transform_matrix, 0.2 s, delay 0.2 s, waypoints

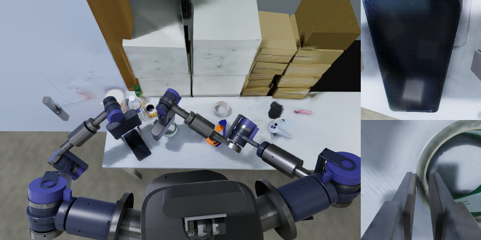R 393 109 54, 4 5 -100, 77 -64 0, 10. L 392 283 44, -17 -10 -98, 51 -86 0, 89. Camera -31 39 1206, 39 -2 -92, -9 -100 -2
right matrix: 0.634 0.772 0.043 0.393 0.770 -0.635 0.055 0.109 0.070 -0.001 -0.998 0.054; gripper: 0.010
left matrix: 0.845 0.506 -0.170 0.392 0.495 -0.862 -0.105 0.283 -0.200 0.004 -0.980 0.044; gripper: 0.089

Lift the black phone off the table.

right matrix: 0.640 0.768 0.039 0.393 0.766 -0.641 0.051 0.109 0.064 -0.002 -0.998 0.060; gripper: 0.000
left matrix: 0.851 0.497 -0.168 0.391 0.486 -0.868 -0.106 0.283 -0.198 0.009 -0.980 0.043; gripper: 0.090
